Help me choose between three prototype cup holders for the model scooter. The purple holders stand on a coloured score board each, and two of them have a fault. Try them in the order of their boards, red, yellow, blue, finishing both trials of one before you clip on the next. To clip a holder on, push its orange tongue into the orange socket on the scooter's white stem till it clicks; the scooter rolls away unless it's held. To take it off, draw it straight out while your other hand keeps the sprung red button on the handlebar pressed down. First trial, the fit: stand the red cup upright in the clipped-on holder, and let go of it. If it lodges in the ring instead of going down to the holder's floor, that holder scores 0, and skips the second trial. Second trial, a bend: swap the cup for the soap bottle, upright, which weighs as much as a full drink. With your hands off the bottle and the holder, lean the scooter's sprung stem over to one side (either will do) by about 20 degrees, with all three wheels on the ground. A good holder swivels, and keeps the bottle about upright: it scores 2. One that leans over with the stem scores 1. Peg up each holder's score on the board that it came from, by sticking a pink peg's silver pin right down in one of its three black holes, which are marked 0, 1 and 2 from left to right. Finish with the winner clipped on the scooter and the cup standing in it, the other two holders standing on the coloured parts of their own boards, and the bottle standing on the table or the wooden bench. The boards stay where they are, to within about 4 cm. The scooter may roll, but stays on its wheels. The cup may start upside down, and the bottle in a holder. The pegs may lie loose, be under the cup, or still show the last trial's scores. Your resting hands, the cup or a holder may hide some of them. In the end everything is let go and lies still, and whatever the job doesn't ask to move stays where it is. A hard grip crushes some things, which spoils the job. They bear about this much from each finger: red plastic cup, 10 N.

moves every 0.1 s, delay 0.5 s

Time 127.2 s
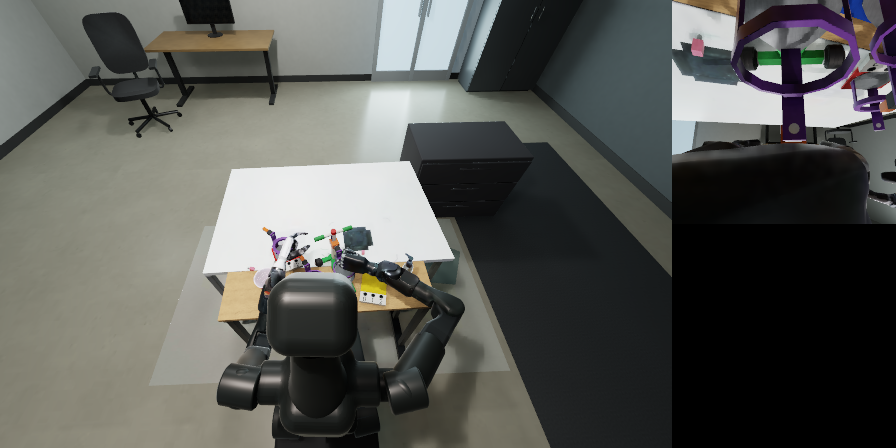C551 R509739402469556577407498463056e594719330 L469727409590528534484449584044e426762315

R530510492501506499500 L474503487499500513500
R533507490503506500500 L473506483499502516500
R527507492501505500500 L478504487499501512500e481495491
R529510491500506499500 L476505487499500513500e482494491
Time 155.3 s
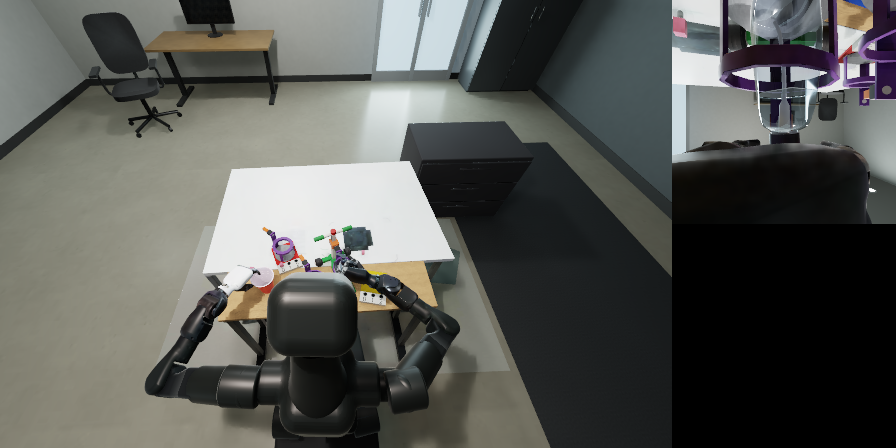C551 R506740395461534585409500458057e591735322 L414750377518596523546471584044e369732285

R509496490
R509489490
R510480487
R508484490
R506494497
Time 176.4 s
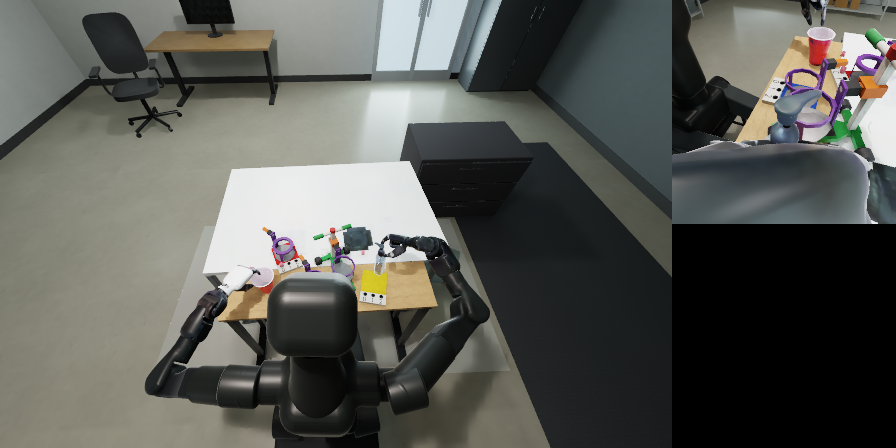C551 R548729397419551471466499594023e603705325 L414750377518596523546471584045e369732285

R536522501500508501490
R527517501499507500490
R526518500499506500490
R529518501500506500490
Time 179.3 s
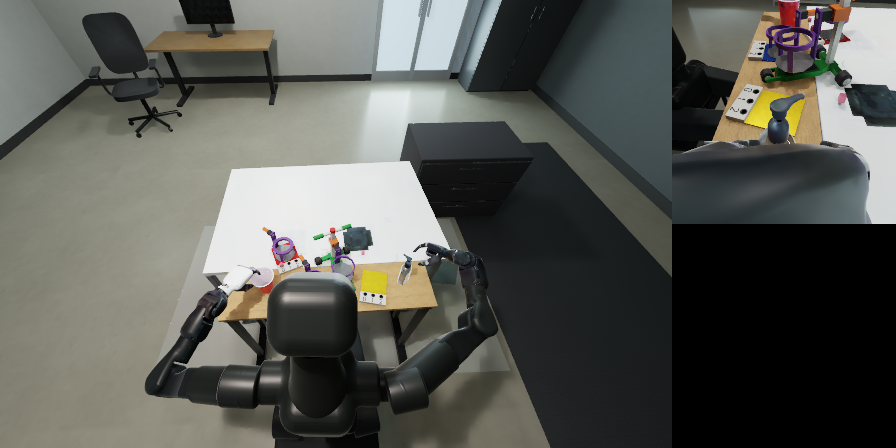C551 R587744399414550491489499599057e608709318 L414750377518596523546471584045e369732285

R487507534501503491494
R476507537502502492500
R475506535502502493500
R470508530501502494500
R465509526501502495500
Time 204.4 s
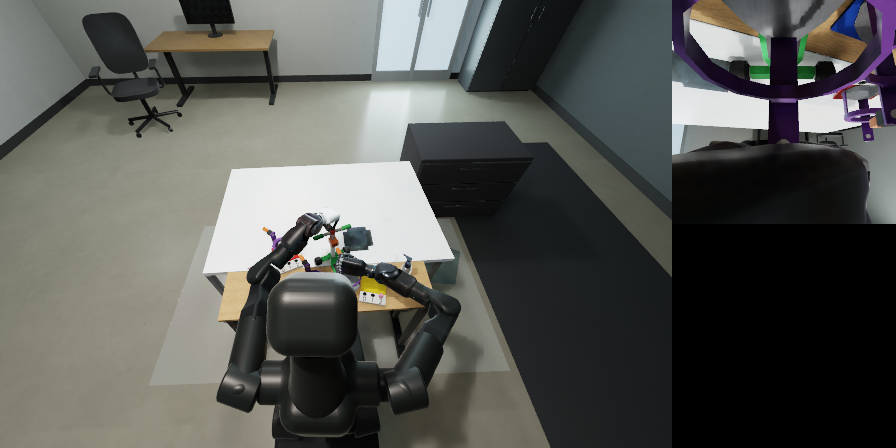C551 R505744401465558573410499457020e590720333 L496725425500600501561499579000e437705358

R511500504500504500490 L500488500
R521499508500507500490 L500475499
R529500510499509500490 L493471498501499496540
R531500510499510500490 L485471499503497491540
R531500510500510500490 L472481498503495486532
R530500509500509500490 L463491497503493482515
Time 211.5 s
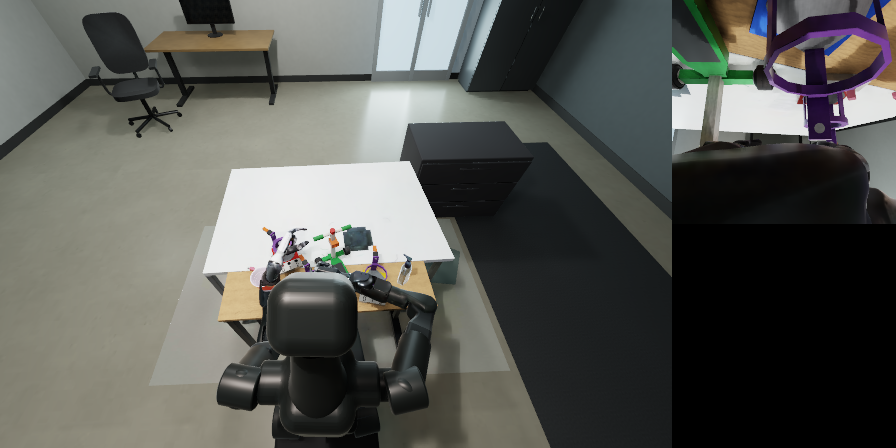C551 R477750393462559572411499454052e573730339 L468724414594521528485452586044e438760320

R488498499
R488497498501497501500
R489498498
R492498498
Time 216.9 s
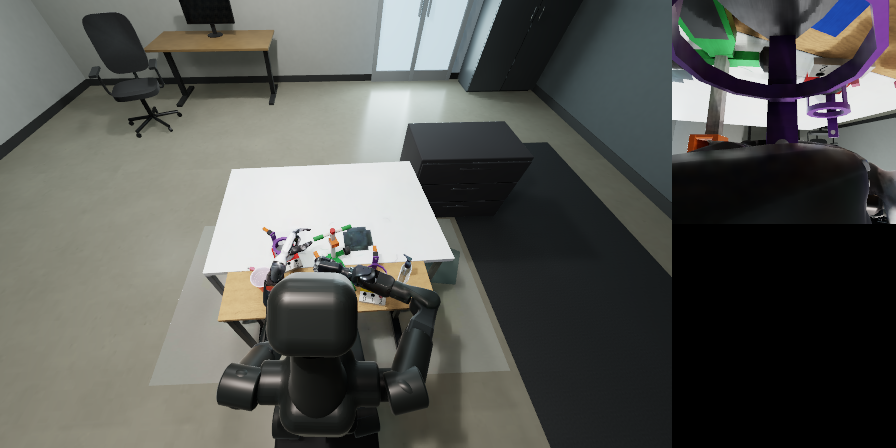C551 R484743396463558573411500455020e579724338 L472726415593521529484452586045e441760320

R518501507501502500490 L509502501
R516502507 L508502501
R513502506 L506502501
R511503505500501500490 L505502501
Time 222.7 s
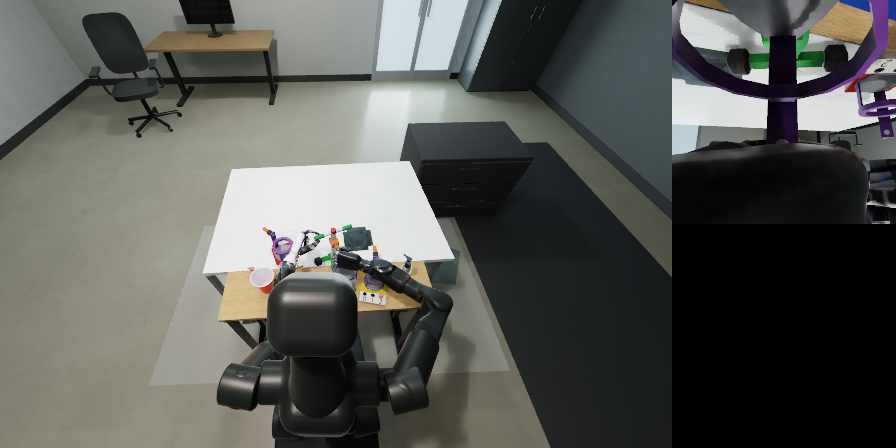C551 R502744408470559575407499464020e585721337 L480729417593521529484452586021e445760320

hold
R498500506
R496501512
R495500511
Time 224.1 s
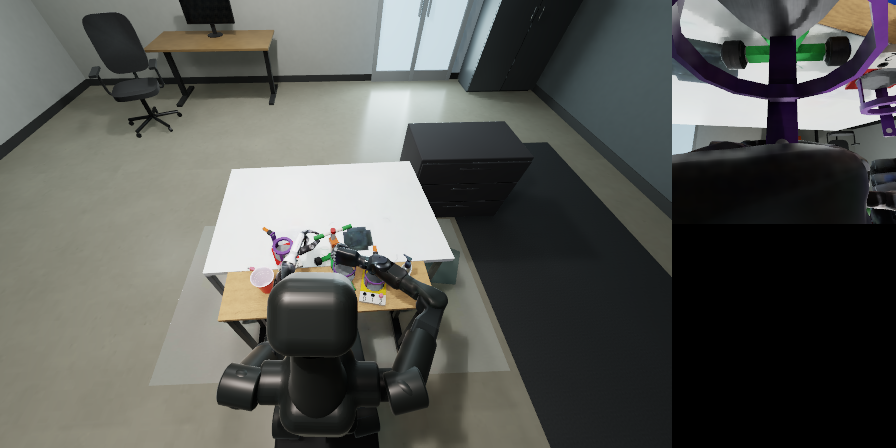C551 R499744413469559575407498463020e581721339 L480729417593521530484452586021e445760320

R503501498
R502501498
R502501499
R502501500
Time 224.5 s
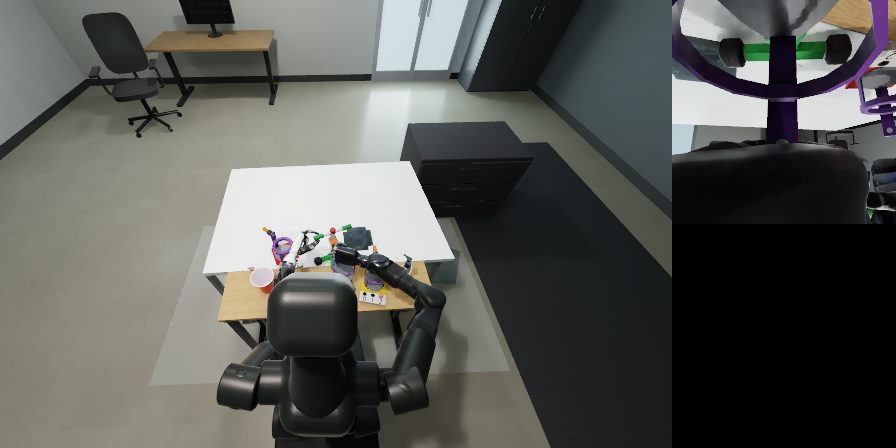C551 R499744413468559574407498462020e580721340 L480729417593521530483452586021e445760320

R502501500
R502501500
hold
hold
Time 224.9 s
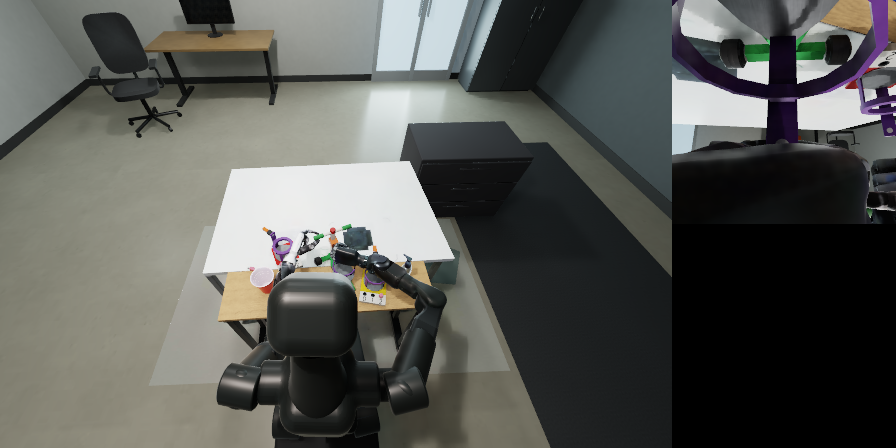C551 R499744413469559575407498463020e580721340 L480729417593521530483452586021e445760320

hold
R501501500500500500540 L501500500500500500534
R501501500500500500540 L500500500500500500534
R501501500500500500529 L500500500500500500522
R499501500499499500508 L499500501500500500506
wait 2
R498501498
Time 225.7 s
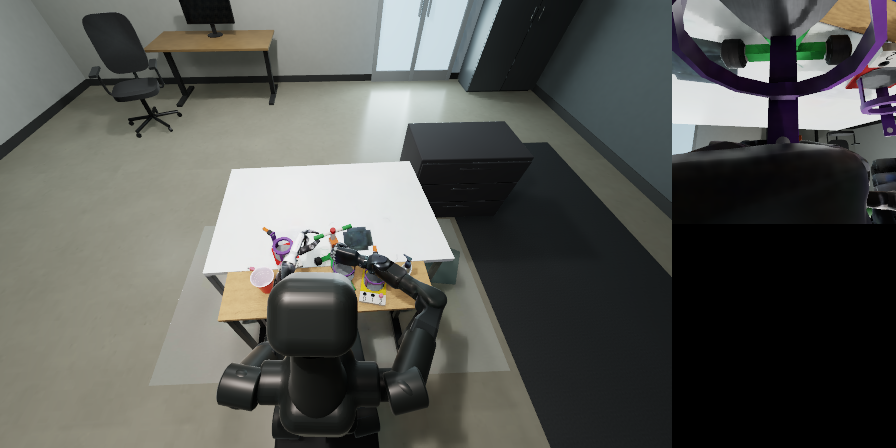C551 R500744413469558575407498463047e580721340 L480729417593521529484452586041e445760320

hold
R503492488 L486496497
R506484478 L473492493
R520485476502502500507 L463494489500499506500
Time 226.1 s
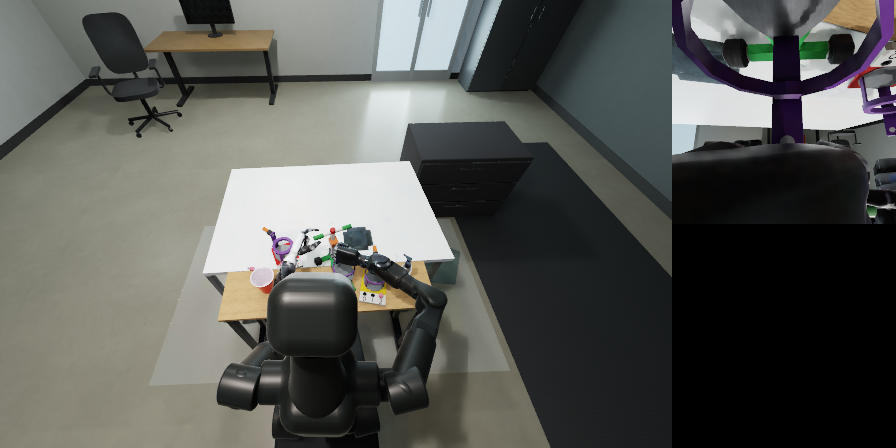C551 R500744413469559575407498463052e581720339 L480729417593521529484452586044e444760320

R533493479503505500507 L461500485499499512500
R529501486502505499505 L472502488500500510500
R532506489502505499500 L474503488500500511500
R535506490503505500500 L475505484499501515500
R533507491502505500500 L478504486499501514500
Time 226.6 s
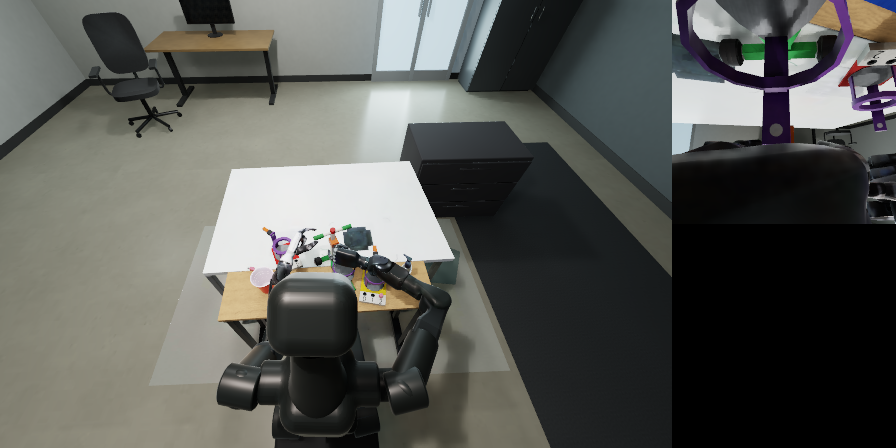C551 R500738407467558575408498461054e586719337 L474726414593523528486451586044e440760320

R535509491502506500500 L475504486500500514500
R537508489503506500500 L474506484499501516500
R534508491502506500500 L477505486499500514500
R535509490501506500500 L475505486499500515500
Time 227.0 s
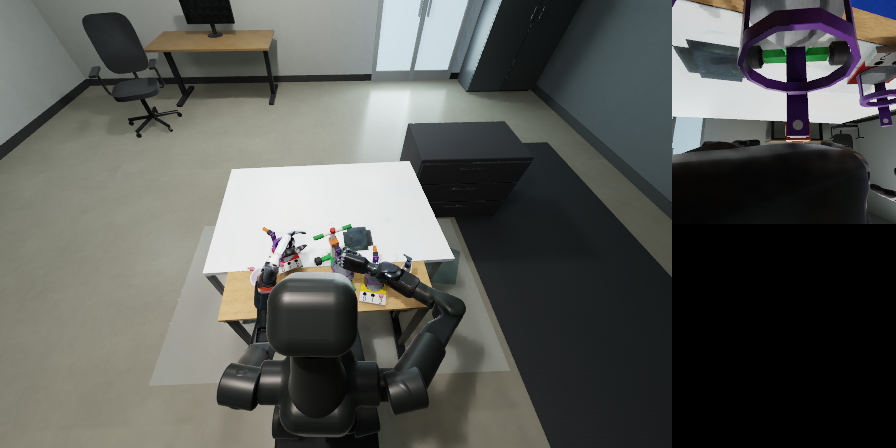C551 R513739401472555579406499467057e596718328 L463727408589539525498449586044e427760318

R537508489502506500500 L475505483499501517500
R533508490502505499500 L477505486499501514500
R534509489502505499500e515508471 L475504486500500514500e478493492
R536508487503505500500e515510468 L474505484499501516500e476492491
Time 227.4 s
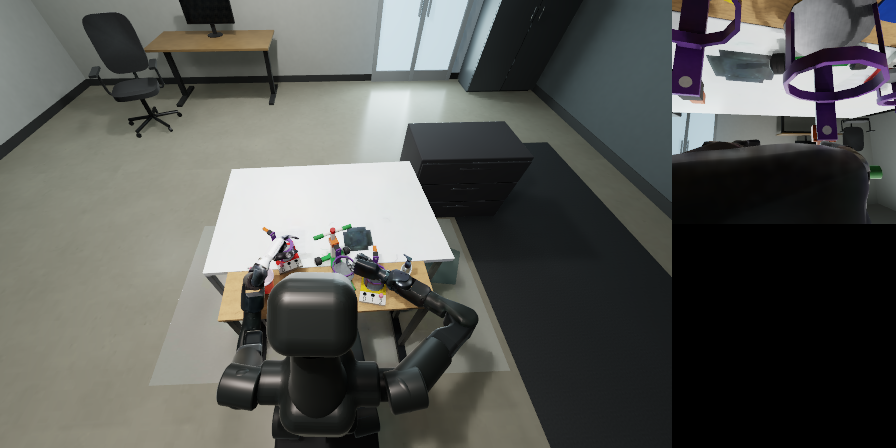C551 R524740397476551582404499473057e603719320 L455728403580555524509450586044e415758316

R531511487501505501500 L478503486500501514500
R532514486500505500500 L475504486500500515500
R535509486502505500500 L473508483499501517500
R532508488502505499500e509509471 L476507485500501514500
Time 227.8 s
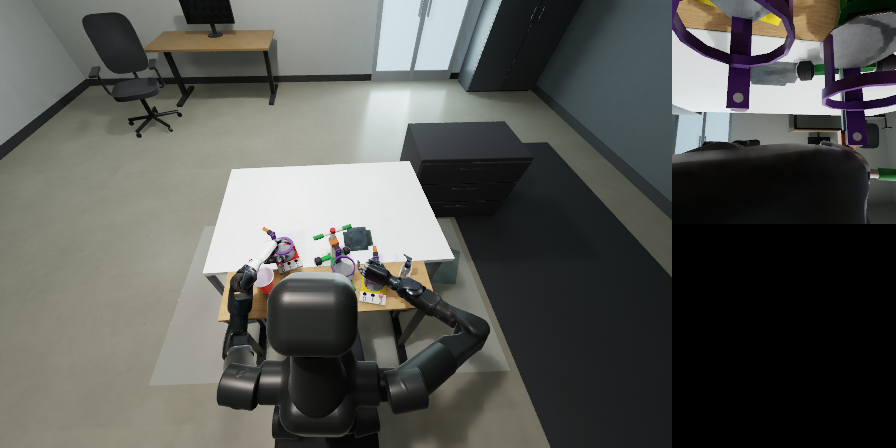C551 R534741394481547586402500478057e608719312 L448729398570568522519453586044e406756314

R533510488502505499500e507513469 L475511485500501514500
R535513486501506501500 L473515482499501516500
R530515487500505500500 L476514484498500514500
R531513492501505499500 L476517485499500513500
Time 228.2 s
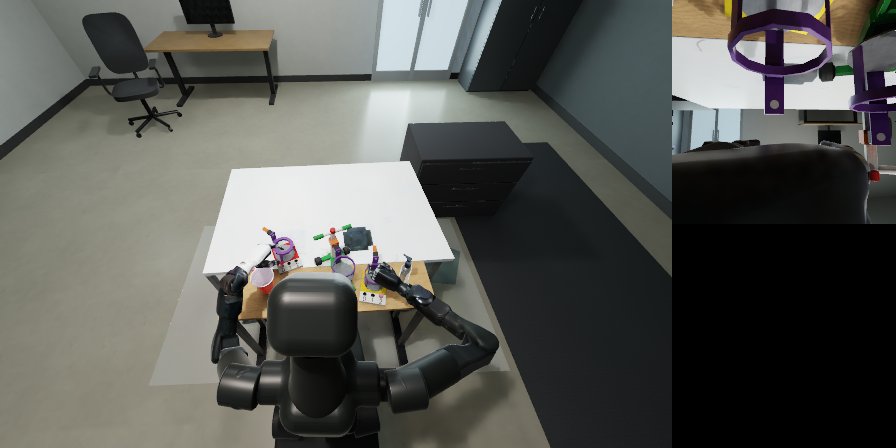C551 R545743390485544588401499484057e611722303 L439731392556581520530458585044e398752311

R532509497502505500500e499515478 L475521484500501514500
R532509498502505500500e496520478 L473523483499501514500
R520512497500504501500 L482515489499500508500
R513515498499503501500 L485512492499499506500
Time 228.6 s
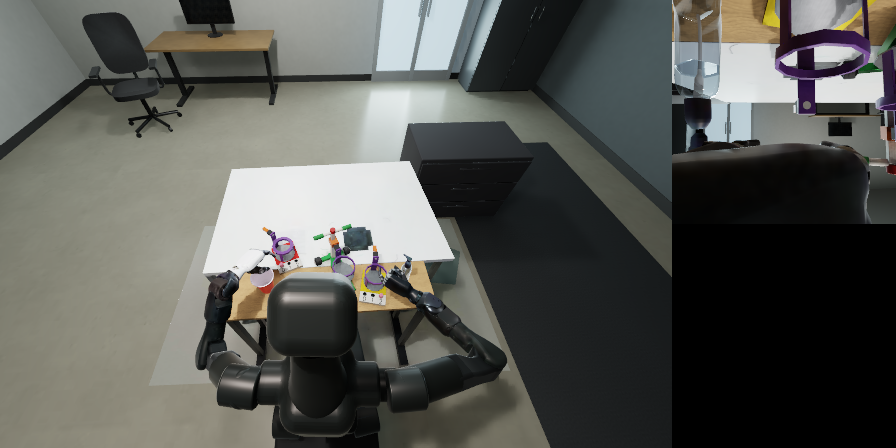C551 R558745385491541591400500490057e614725292 L429736386538590519540465585044e388749304

R512509502501502500500 L486513493500500507500
R514505504501503500500e492517493 L486512493500500507500e486490484
R511504504e490520492 L488510494500500505500e486489485
R508506502500502502500 L489510494499500505500
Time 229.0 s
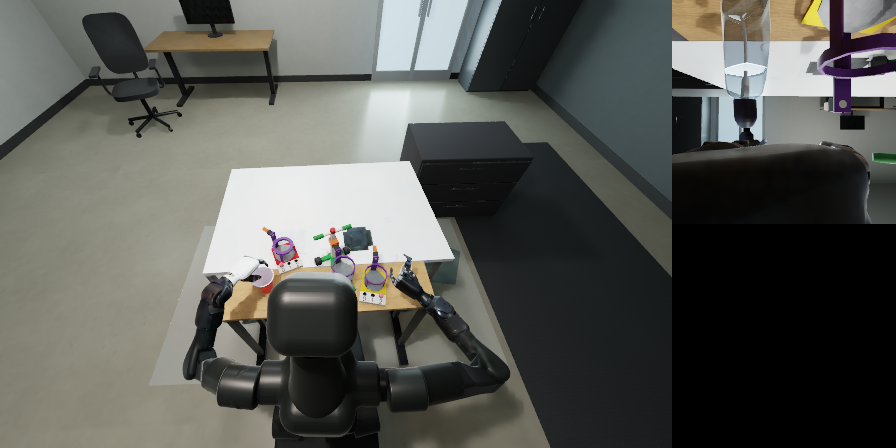C551 R568747385496538593400500496057e613728287 L422743380525595518547472584044e383747297

R505508500 L491509495499500504500
R505505501501502500500 L493507496500500504500
R506503502e491514496 L493506497500499503500e490490491
R506503502e490517496 L494506497500500503500e489488491
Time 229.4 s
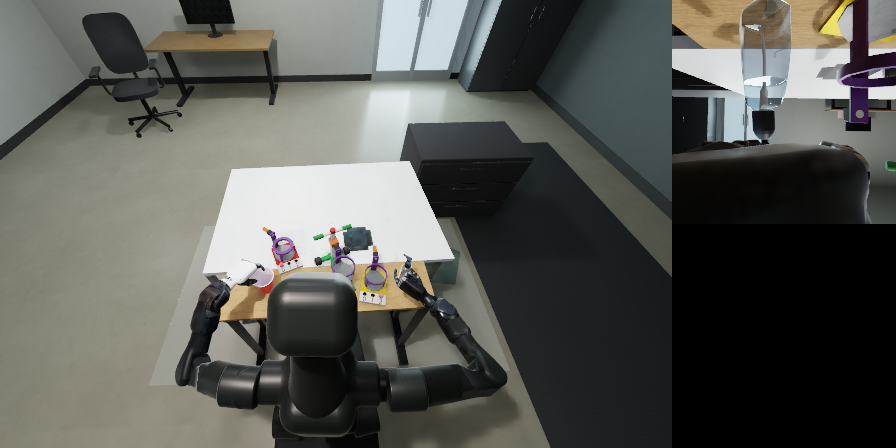C551 R572747387499536593400501498057e612731286 L418746379519596519549474583044e380745293

R505505501 L492507496499500504500
R502505499 L495505497
R501504499 L497502499
R500502499e496506498 Le496495497
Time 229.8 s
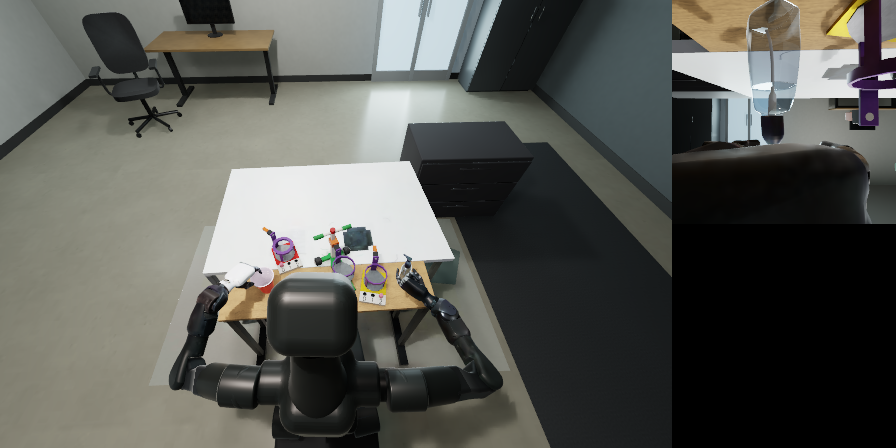C551 R574748387500535594400502499057e610735285 L416748377514597519550477583044e377743290

R500502499e496506498 Le496495498
R499502499
R498503499
hold
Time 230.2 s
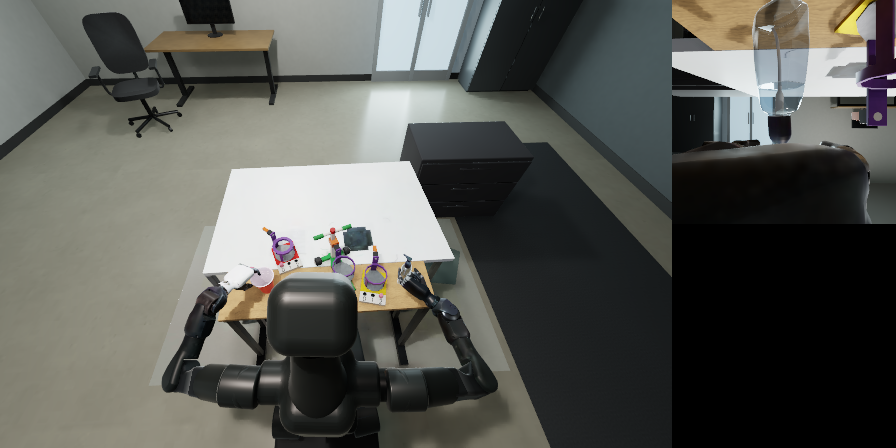C551 R576749387500535594400500500057e608738284 L414750376512598517551479583044e375740289

hold
hold
hold
hold
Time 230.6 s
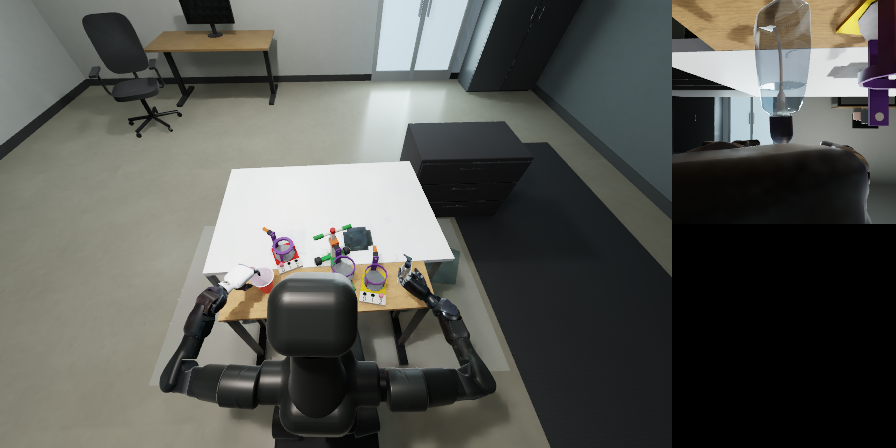C551 R576749387501535594400500500057e607739284 L414750376511598518552479583044e374740288

hold
L500511500
L500522499
L500528498
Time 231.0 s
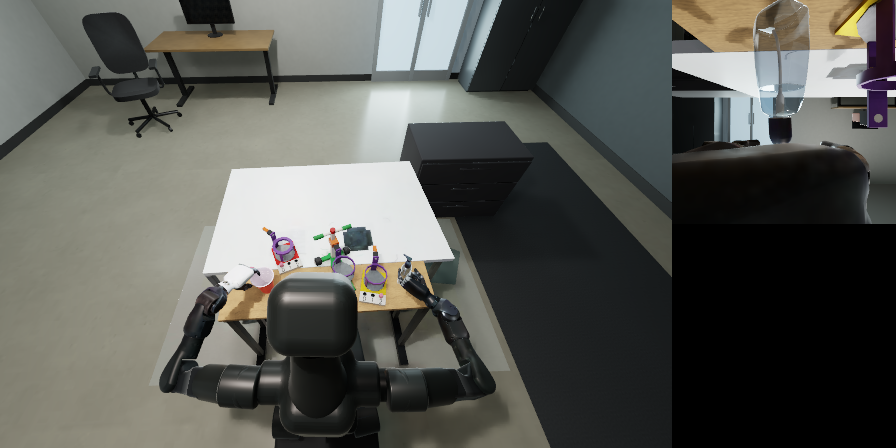C551 R576749387500535594400500500057e607739284 L414750376511598518551479583044e374740288

L503528497e500501492
L502517499e495494495
L500509498499500501460
L498501500500500501460
L499499500500500500484
hold
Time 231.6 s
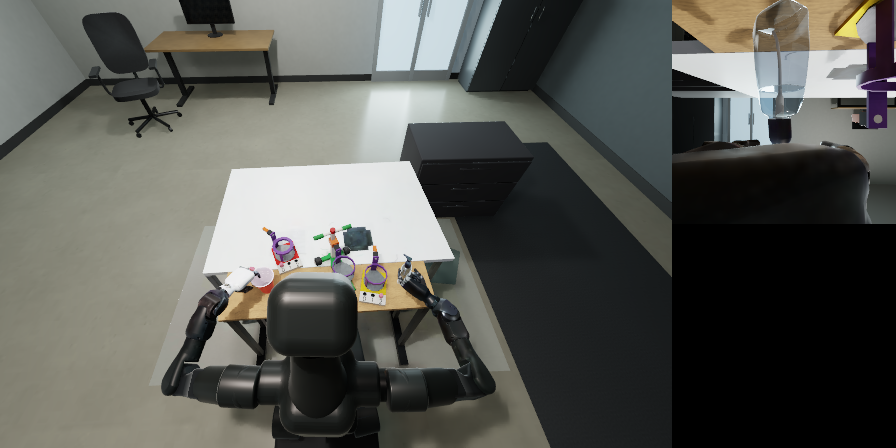C551 R576749387500535594400500500057e607739284 L414759376512598519551478583044e375741286

hold
L500500500500500500505
L500500500500500500505
hold
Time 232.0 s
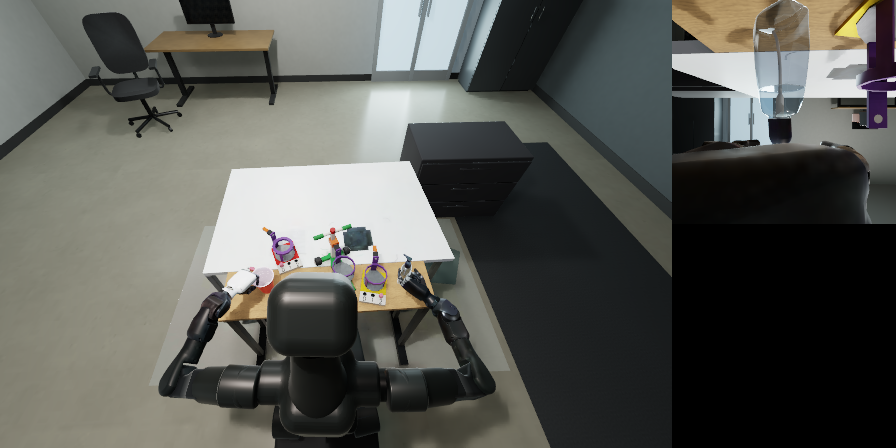C551 R576749387500535594400500500057e607739284 L414760376511598518551479583005e374741285

L500491500
L500483500
L499479500
L500478501e489482505
L500486501e491486503
L500494500
L501498500
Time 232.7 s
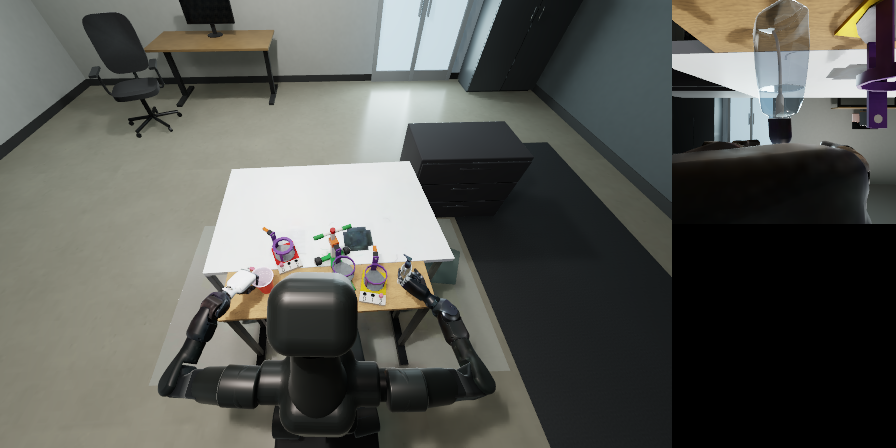C551 R576749387500535594400500500057e607739284 L414758376511598517550479584004e373739285

L502499500
L502499500
L503499500
L502499500
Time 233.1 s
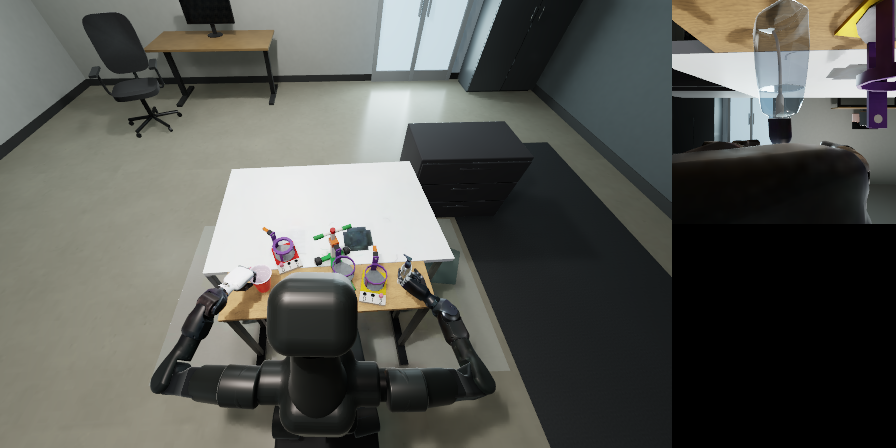C551 R576749387500535594400500500057e607739284 L412753376510598518550480584004e371735286

hold
hold
hold
L512494502500503500500
L524488504500506500500
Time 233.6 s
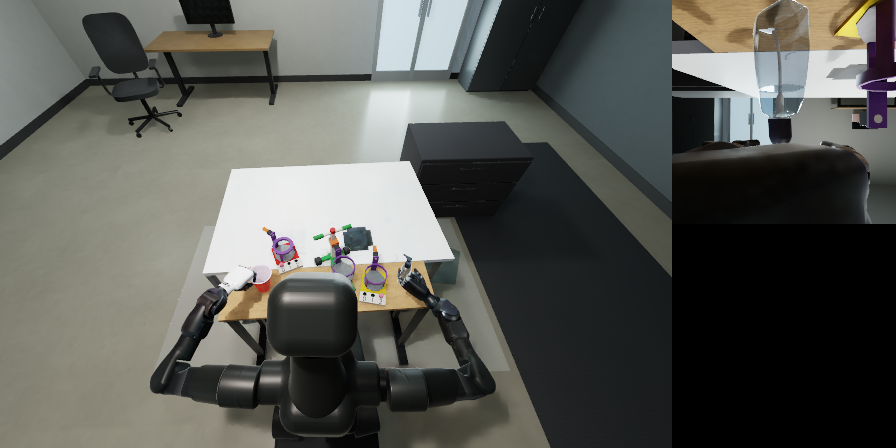C551 R576749387500535594400500500057e607739284 L413753376510598518551480584004e371735287

L532483505501508500500
L535482506501508500500
L534483506501508499500
L535483506501508499500
L535483506501508500500
L535482505501508500500
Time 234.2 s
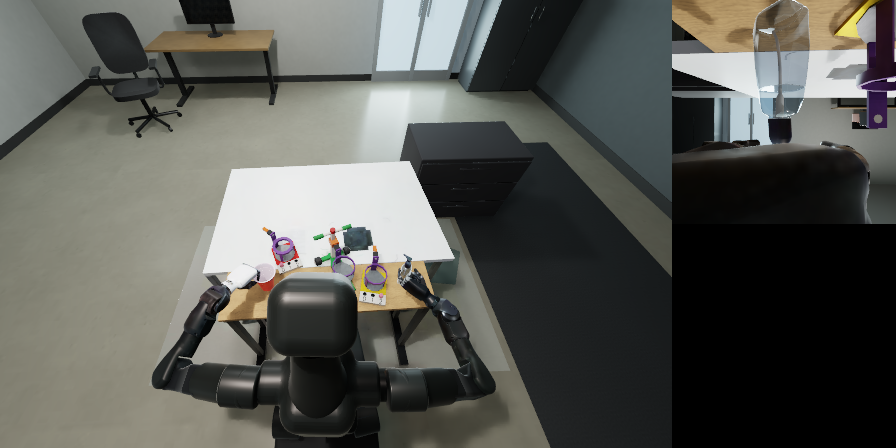C551 R576749387500535594400500500057e607739284 L420749377512598518555479580004e372735292

L535481506501508499500
L536481506501508499500
L535482506501508500500
L536481505501509500500
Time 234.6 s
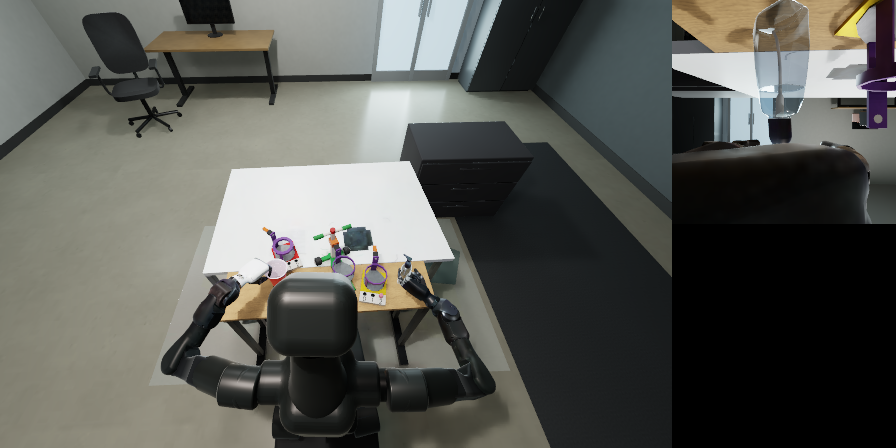C551 R576749387500535594400500500057e607739284 L433743379514598517563478574004e375735302

L536481505501508500500
L535482506501508500500
L535482506501508499500
L536482506500508499500
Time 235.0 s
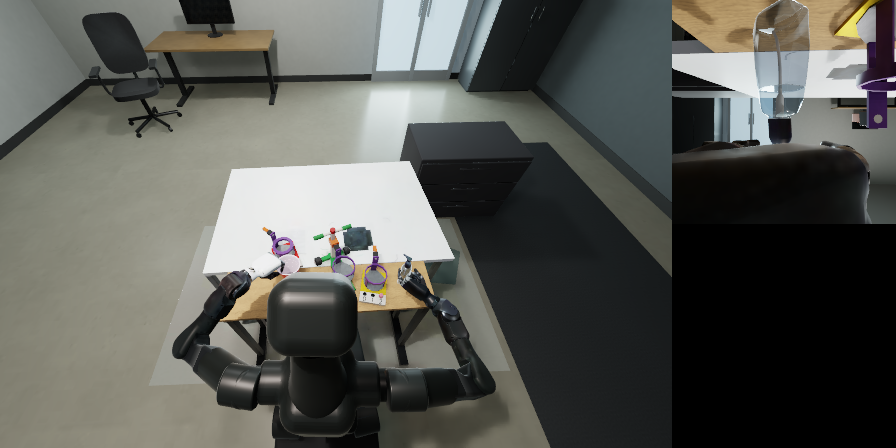C551 R576749387500535594400500500057e607739284 L448736380517597516571477566004e381734314

L535483506500508500500
L536485507501508500500
L536487509501507500500
L536489509500507500500e523488525
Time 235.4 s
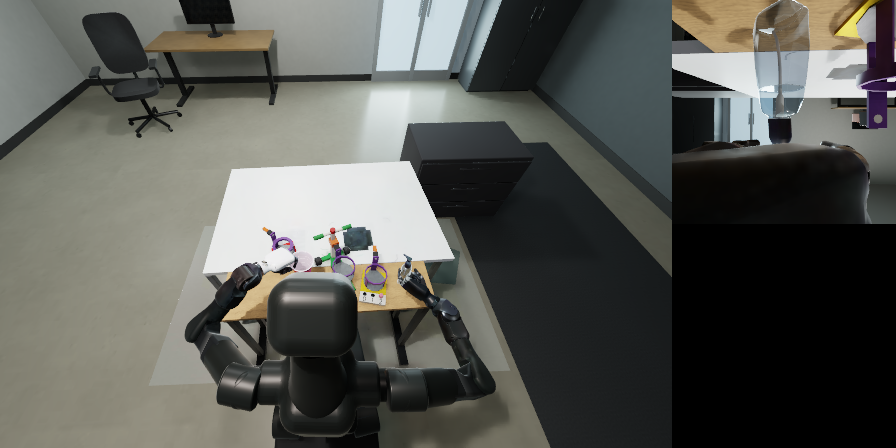C551 R576749387500535594400500500057e607739284 L460730381519597515577476559004e387732324

L536494510500506500500e524491523
L535498513501505499500
L534500512501504499500
L522501508
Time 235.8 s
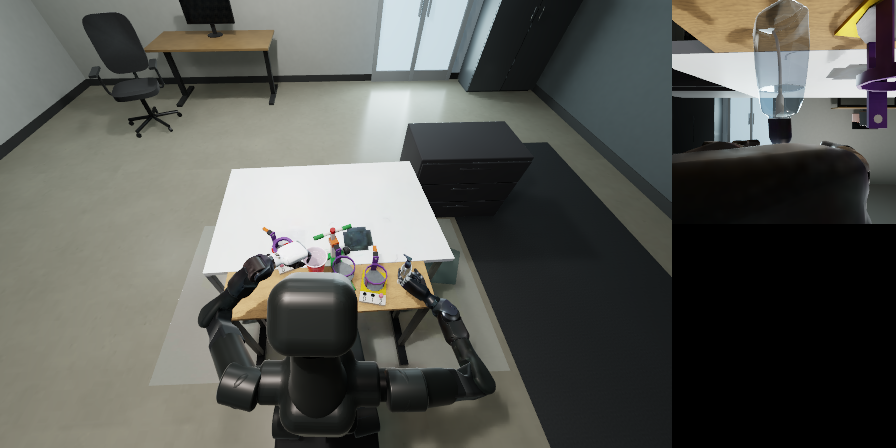C551 R576749387500535594400500500057e607739284 L473724383522597513582475551004e396729334

L518501507501502500500
L516502508501502500500
L516503508
L514503506501502500500
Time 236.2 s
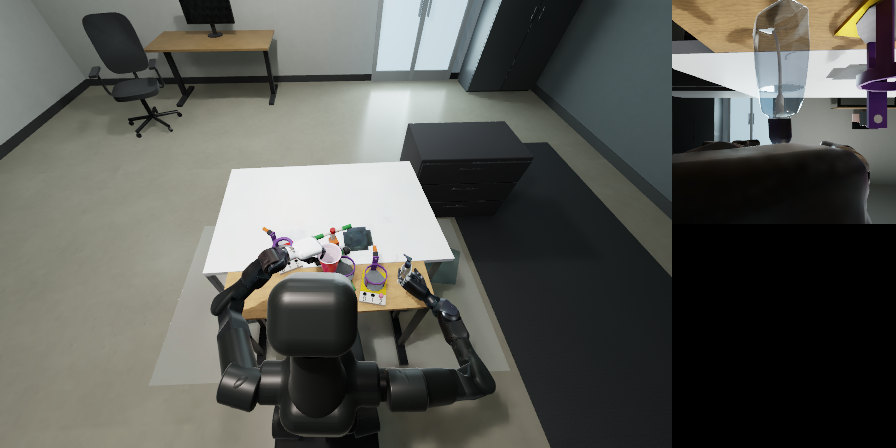C551 R576749387500535594400500500057e607739284 L486723387523597511585474546004e405727341

L511502505
L508502505
L508502504
L507502504501501500500
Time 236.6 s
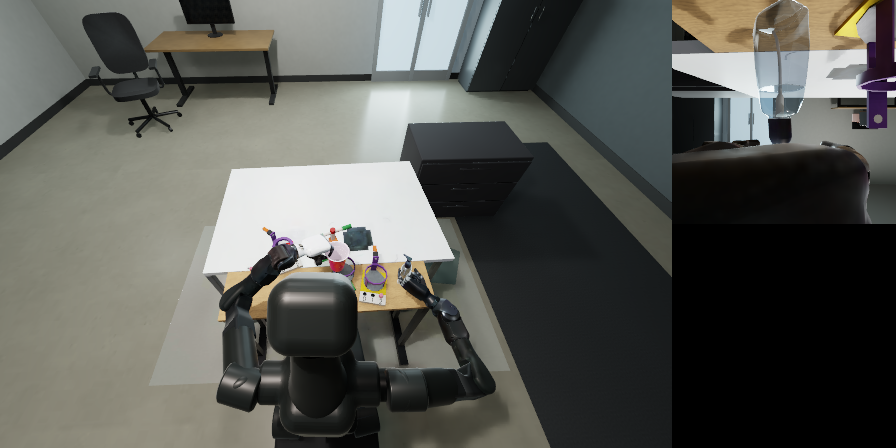C551 R576749387500535594400500500057e607739284 L493724389524597511586474544004e411727344

L507502504
L506502504
L504502503
L502501501
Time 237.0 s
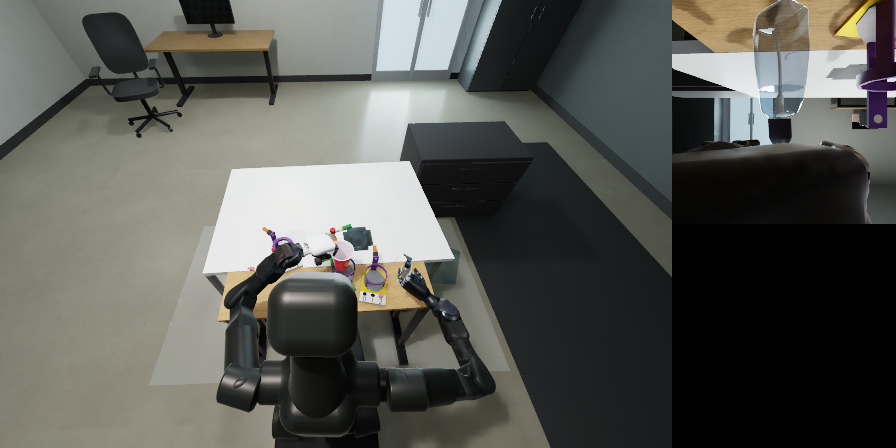C551 R576749387500535594400500500057e607739284 L497724391524596512587473542004e414727346

hold
hold
hold
hold
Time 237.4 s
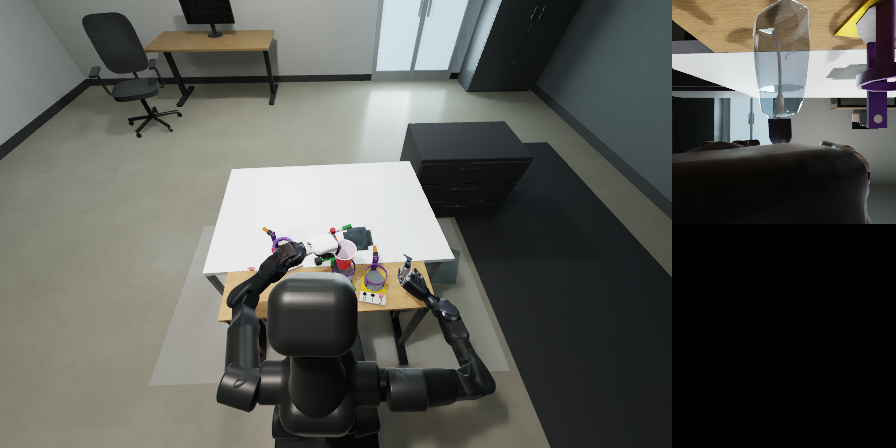C551 R576749387500535594400500500057e607739284 L499725391525596512587473542004e416727346

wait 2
L499507501
L498514502
L498519501
L498523500
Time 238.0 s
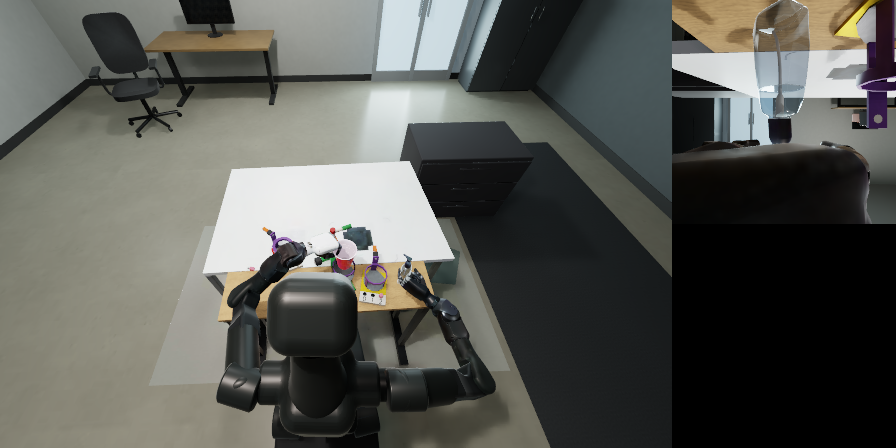C551 R576749387500535594400500500057e607739284 L499725392525596512587473542004e416727346

L500529498499499500500
L501535497499498500500
L501536496
L501534496498498500500
L500525498
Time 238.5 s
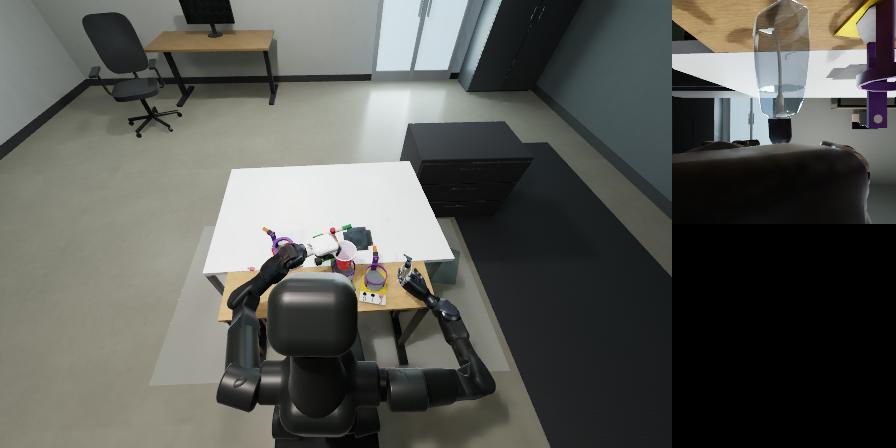C551 R576749387500535594400500500057e607739284 L499730392524596513587472541004e416730344

L501518498e496505495
L500509499500500500540e496500498
L498504499500500500540
L497500501500499500527
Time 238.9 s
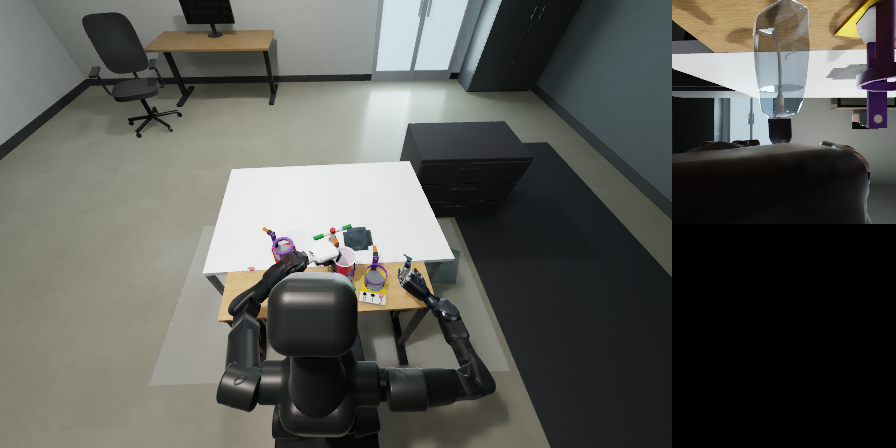C551 R576749387500535594400500500057e607739284 L499742392523596514586473543004e416736341

L498500501500499500513
L498500501500499500507
L498500501
hold
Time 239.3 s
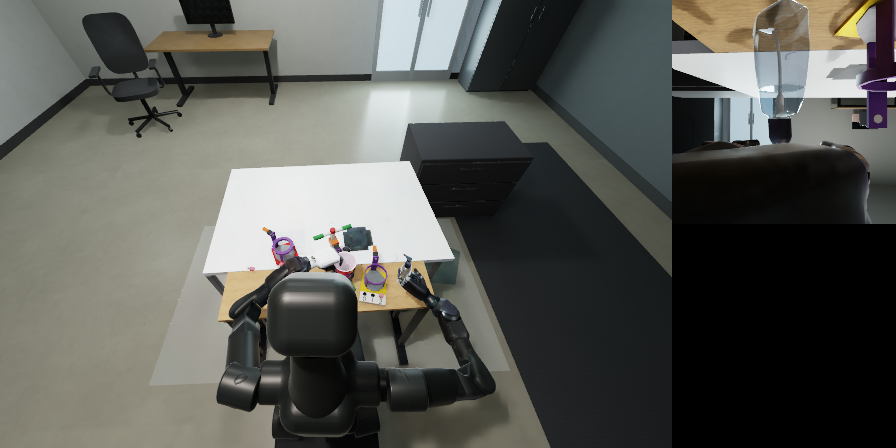C551 R576749387500535594400500500057e607739284 L500747391524596513586473543033e416738339

hold
L499490500
L499480500
L500474501
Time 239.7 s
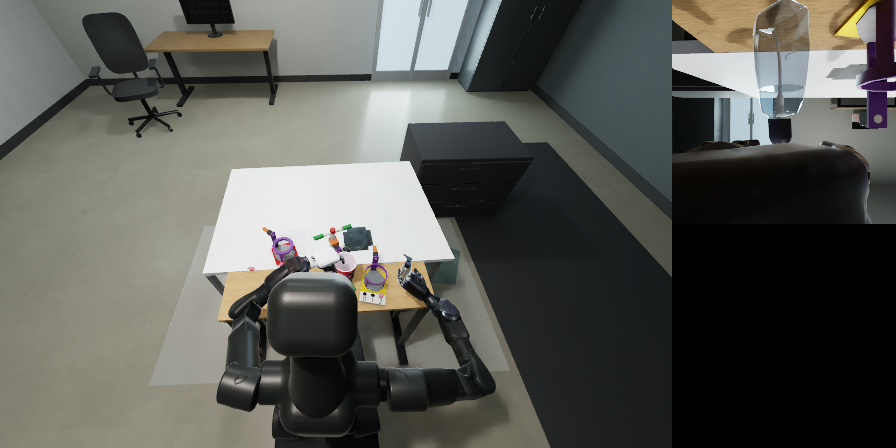C551 R576749387500535594400500500057e607739284 L500747391524596513586473544043e415738339

L501473501
L501484500
L500493500
hold
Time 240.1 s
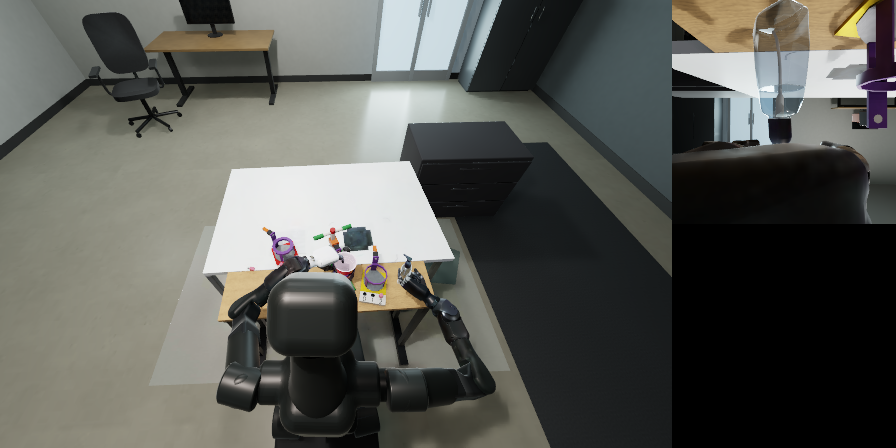C551 R576749387500535594400500500058e607739284 L499744391523596514585473545043e415737340

hold
hold
hold
hold
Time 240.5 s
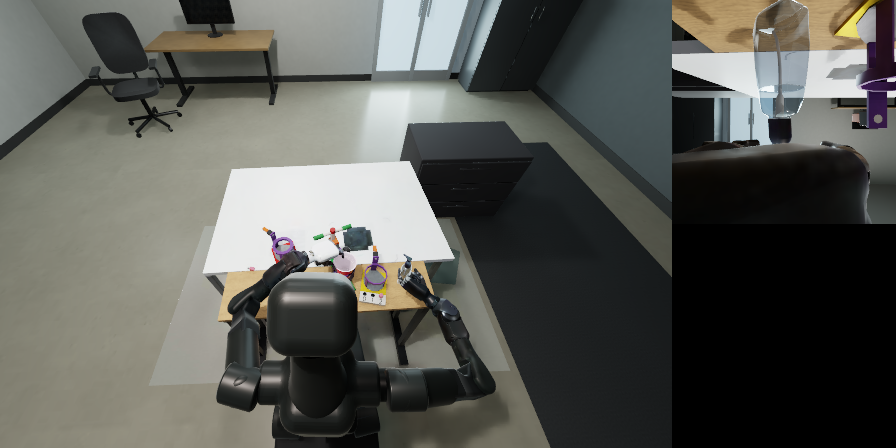C551 R576749387500535594400500500058e607739284 L499737392524596515585472544043e415734342

hold
L502505498498500501500
L502509497497499503500
L503511497497498504500
L503511497497499504500
